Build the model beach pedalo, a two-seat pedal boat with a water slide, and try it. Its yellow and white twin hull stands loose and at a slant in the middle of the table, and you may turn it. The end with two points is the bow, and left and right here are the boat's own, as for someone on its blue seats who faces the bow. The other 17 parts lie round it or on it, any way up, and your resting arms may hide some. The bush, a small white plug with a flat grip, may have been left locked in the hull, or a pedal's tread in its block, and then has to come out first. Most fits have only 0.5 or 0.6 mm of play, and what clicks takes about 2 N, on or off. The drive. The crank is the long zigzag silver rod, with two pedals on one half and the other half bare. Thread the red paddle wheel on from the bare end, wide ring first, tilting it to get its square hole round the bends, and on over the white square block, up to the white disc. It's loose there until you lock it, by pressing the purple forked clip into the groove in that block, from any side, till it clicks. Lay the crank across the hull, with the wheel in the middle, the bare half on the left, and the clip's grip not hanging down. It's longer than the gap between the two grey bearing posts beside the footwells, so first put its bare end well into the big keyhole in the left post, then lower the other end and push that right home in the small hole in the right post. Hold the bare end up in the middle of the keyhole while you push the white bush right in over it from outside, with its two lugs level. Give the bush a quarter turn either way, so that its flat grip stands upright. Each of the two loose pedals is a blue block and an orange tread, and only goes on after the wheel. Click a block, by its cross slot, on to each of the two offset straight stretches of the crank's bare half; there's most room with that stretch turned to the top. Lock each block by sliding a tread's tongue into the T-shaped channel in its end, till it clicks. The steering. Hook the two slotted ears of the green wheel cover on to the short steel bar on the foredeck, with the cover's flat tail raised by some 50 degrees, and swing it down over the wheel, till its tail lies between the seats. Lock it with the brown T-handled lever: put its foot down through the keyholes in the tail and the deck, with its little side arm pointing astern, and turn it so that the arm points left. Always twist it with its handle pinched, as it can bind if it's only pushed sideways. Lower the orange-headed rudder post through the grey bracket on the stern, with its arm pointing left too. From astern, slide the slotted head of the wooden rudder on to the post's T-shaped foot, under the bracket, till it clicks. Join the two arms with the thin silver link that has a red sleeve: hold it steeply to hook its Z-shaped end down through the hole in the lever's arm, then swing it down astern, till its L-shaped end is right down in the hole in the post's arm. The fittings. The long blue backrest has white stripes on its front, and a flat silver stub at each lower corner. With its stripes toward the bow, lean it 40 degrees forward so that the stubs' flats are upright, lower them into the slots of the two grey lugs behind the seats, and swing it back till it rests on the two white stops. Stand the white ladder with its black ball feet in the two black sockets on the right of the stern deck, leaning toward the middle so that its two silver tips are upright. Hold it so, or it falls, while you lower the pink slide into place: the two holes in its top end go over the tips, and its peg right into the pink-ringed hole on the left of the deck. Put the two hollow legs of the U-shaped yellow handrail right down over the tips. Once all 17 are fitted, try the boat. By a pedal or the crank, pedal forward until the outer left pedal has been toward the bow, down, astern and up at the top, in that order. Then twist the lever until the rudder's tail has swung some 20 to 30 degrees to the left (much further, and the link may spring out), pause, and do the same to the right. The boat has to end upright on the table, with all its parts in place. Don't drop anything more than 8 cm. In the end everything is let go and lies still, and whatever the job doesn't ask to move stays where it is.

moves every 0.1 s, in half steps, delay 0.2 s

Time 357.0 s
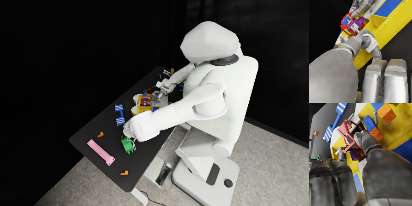C548 R489714448403525502503503600030e595646486 L481722409553503585503600495009e492631328

L500500494
L498498494
hold
hold
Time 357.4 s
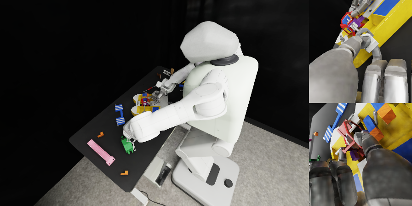C548 R489714448403525502503503600030e595646486 L481722407552503585503600495009e492630327

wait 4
L503502501497500499495
L503502501496498500495
hold
hold
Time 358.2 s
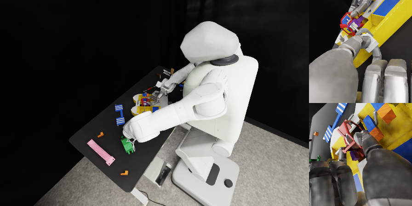C548 R489714448403525502503503600030e595646486 L481722408552504585503600493009e492630327

hold
hold
L499502503
L500502504
L500500506
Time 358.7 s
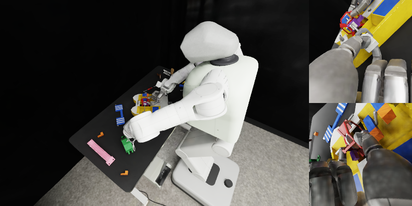C548 R489714448403525502503503600030e595646486 L481722408552504585503600493009e492630327

L500500506
L500500506
L500502506
L499502509
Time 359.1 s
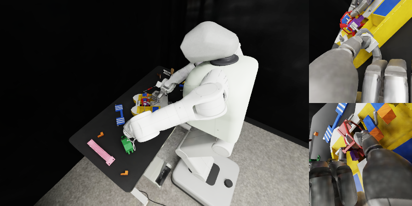C548 R489714448403525502503503600030e595646486 L481722408552504585503600493008e492630327

L500502504
hold
hold
hold
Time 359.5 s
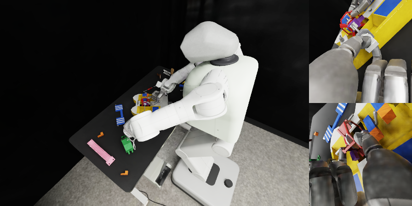C548 R489714448403525502503503600030e595646486 L481722409552504585503600493008e492630328

hold
L500500504496498500495
L500498506493498498495
L500498504494500500495
L500500504
L498500507
L498500507
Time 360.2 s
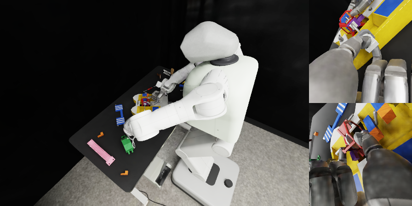C548 R489714448403525502503503600030e595646486 L481722410551507585504599489008e491629328

L500500506
L500500506
L501500508
L501500508
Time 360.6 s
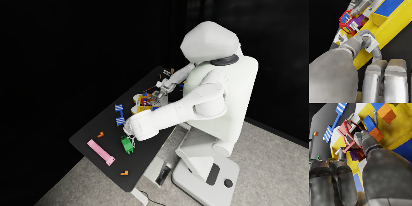C548 R489714448403525502503503600030e595646486 L481722411551507585504599489008e491629329

L501500508
L502500506
L501502504
L501502504
L501500504
L501500504
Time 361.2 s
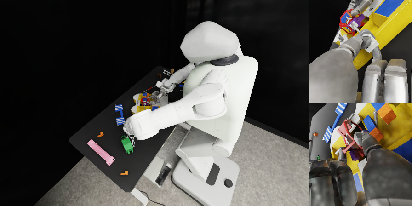C548 R489714448403525503504503600030e595646486 L481722412551507585504599489008e491629329

L501500504
L501500504
L501502504
L501502504
L501500504
L501500504
L501500504
L501502504
L503502501
L501500497
L502500495
L502500493
L502500493
L502500495
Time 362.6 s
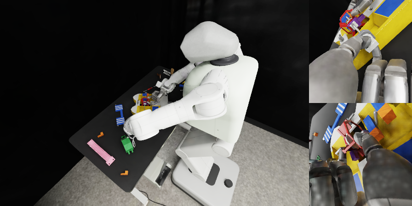C548 R489714448403525503503503600030e595646486 L481722411551507586504599489008e491629329

L500500496
L500500494
L501500491
L501500491
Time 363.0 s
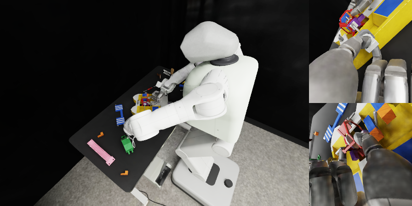C548 R489714447403525502503503600029e595646486 L481722411551507586504599489008e491629328

L502500493
L500500496
hold
hold
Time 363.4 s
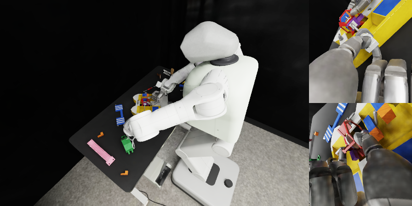C548 R489714448403525502503503600029e595646486 L481722409551507586504599489008e491629327

hold
hold
L499500496497500499495
L498500494
L496498495496502501495
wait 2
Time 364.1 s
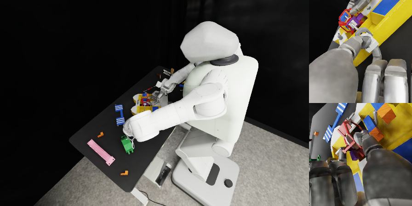C548 R489714448403525502503503600029e595646486 L481722408552509585504599487008e491628327

hold
hold
L499502503
L500502506
L501500508
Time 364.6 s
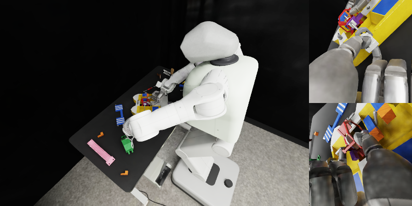C548 R489714448403525502503503600029e595646486 L481722408552510585503599487008e491628327

L500498506
L500500506
L498500507
L499500509
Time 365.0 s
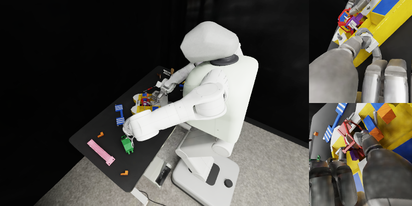C548 R489714448403525502503503600029e595646486 L481722409552509585503599487008e491628328

L500500504
hold
hold
hold
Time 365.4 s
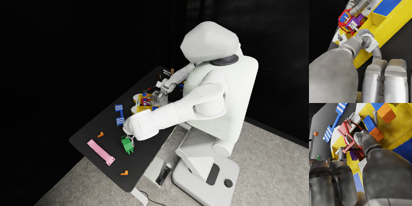C548 R489714448403525502503503600029e595646486 L481722411552509585503599487008e491629329

hold
L499502503
L500502506497498499495
L500500506
L498502507
L500502504
L499502503
L500502504
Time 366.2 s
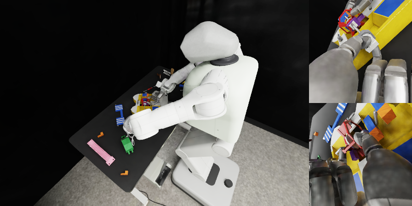C548 R489714448403525502503503600029e595646486 L481722412552510585504599486008e491629329

L500502506
L499502509
L498502507e497496514
L500502504e497496514
L500502504
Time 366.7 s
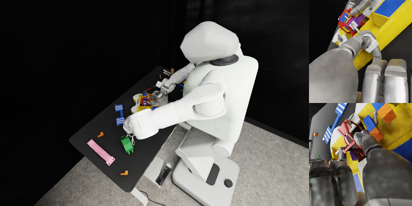C548 R489714448403525503504503600029e595646486 L481722413552510585504599486008e491629330

L500502504
L500502504
L500502504
L500502504
L500500500
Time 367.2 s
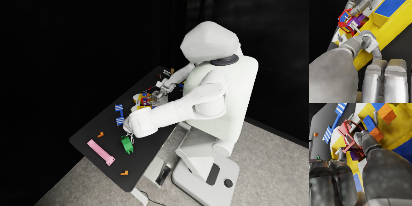C548 R489714448403525503504503600029e595646486 L481722413552510585504599486008e490628331

L500500500
L500500489
L500500489
L500500496
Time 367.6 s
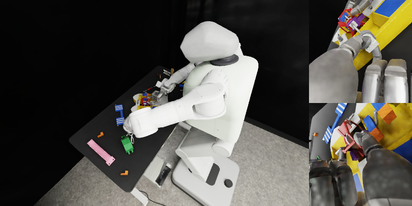C548 R489714448403525502503503600029e595646486 L481722412551510585504599486008e490628330

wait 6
L499500498
L500500494
L499500492
L500500494
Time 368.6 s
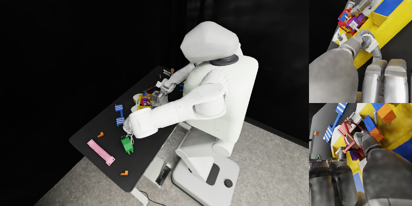C548 R489714448403525502503503600029e595646486 L481722411552510585504599486008e490627330

L500500496
L500500494
L500500494
L500500494
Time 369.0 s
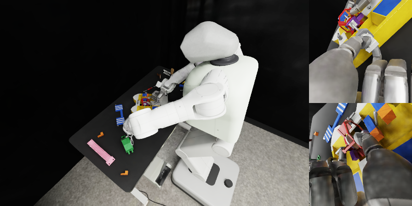C548 R489714448403525502503503600029e595646486 L481722410552510585504599486008e490627329

L500500494
L499498496
hold
hold
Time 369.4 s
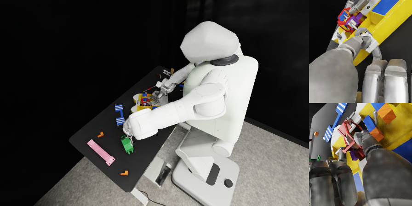C548 R489714448403525502503503600029e595646486 L481722408552510585504599486008e491627328

hold
hold
hold
L502500499498502501496
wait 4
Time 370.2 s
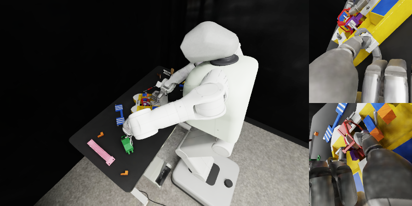C548 R489714448403525502503503600029e595646486 L481722408552511585504599485008e490627328

L499500503
L500500506
L500500506
L500500504
L500500504
L500500506
L501500508
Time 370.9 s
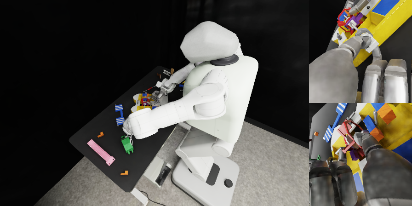C548 R489714448403525502503503600029e595646486 L481722410552511585503599485008e490627329

L501500504
hold
hold
hold
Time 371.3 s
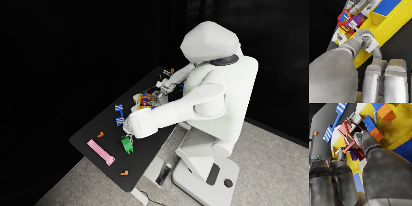C548 R489714448403525502503503600029e595646486 L481722411552511585503599485008e490627330

hold
L501500504
L500500506
L500500506
L500500506
L500500506
L500500506
L500500506
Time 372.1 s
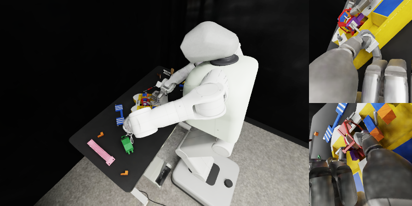C548 R489714448403525502503503600029e595646486 L481722412552511584503599485008e490627330

L500500506
L501500508502498499496
L501500508
L500500504
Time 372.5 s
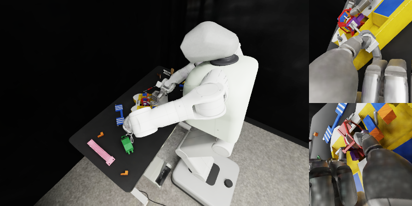C548 R489714448403525503504503600029e595646486 L481722413552511585504599485008e490627331

L500500504
L500500504
L500500504
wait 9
L500500504500500511496
L500500504501500521496
R500500496 L500500504500500523496
R500500496 L499500503500498523496
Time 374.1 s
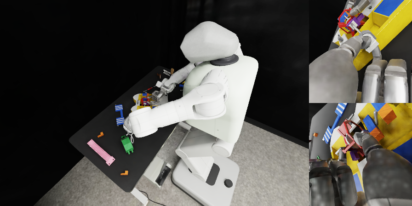C548 R489714449403525503504503600029e595646486 L481722413551514585497599486008e490626330

R500500496 L499500503500498523496
R500500496 L499500503500500523496
R500500496 L499500503500500523496
R500500496 L499500503500500523496
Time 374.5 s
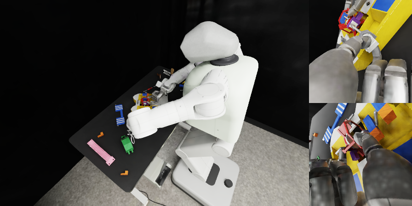C548 R489714449403525503504502600029e595646486 L481722413548522585480597486008e490624328

R502500495 L499500503500500523496
R502500495 L499500503500500523496
R500500496 L501500502500500523496
R500500494 L501500502500500523496
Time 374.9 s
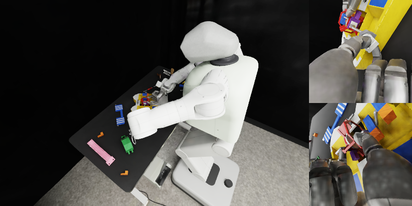C548 R489714449403525503504502600029e595646486 L481721413543530585463592486008e490623327

R502500493 L501500502500500523496
R502500495 L501500502500500523496
R500500496 L501500502500500523496
R500500494 L500500500500500500496
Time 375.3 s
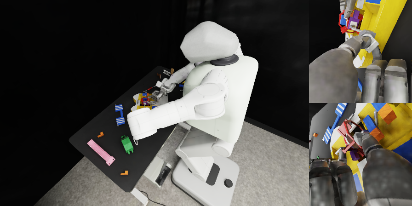C548 R489714449403525503504502600029e595646486 L481721413538536585450586487008e490623326

R500500496 L500500500500500500496
L500512504
L501508502
L501506502
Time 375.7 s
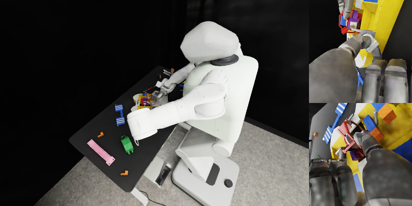C548 R489714448403525503504503600029e595646486 L481721413536538585445582487008e490623325

L500504500
L501502497
L501500497
L501510497
L502512499
L502510499
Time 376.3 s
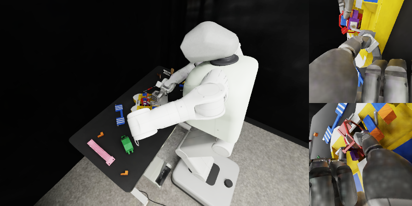C548 R489714448403525503504503600029e595646486 L481721413536537585445582487008e490623325

L502514499e500506506
L499514503e500508511
L497514503e500508511
L495514504e500508511
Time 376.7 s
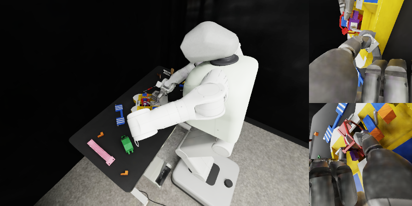C548 R489714448403525502503503600029e595646486 L482721412537537585445583488008e490623325

L499510503
L499512503e501506508
L499514503e499508509
L497516503e500508511
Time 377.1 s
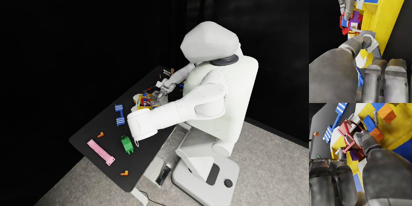C548 R489714448403525502503503600029e595646486 L482721412537537585445583488007e490623325

L497510503
L496518506e501510513
L493518505e501510513
L492518507e499510515
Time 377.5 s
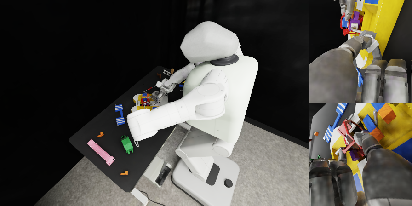C548 R489714448403525502503503600029e595646486 L482721412537537585445583488006e490623324

L498512505
R500500496 L501514497
L499518498e499506509
L498518501e500508511
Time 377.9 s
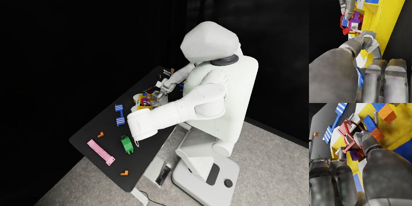C548 R489714448403525503503503600029e595646486 L481721412537536586445583489006e490623325

L495518504e501508513
L493518505e499510515
L494518507e499508515
L494518513e499512520
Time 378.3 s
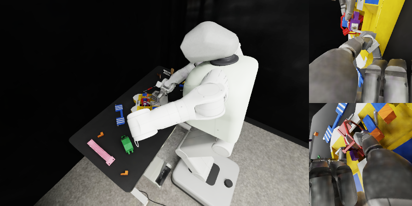C548 R489714447403525502503504600029e595646486 L482721411537536585445583489004e490623325

L499512503
R502500493 L504516494
R500500496 L500518496e500506506
L499518498e499506509
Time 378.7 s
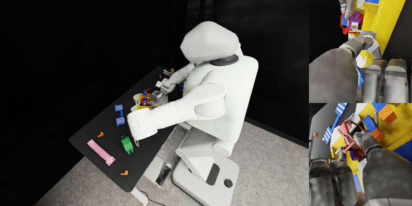C548 R489714448403525503504503600029e595646486 L481721413537536586445583489004e490623325

L496518501495498510499e500508511
L495518504495498521500e501512513
L499512503496500523500e501508508
L500500500500500500500
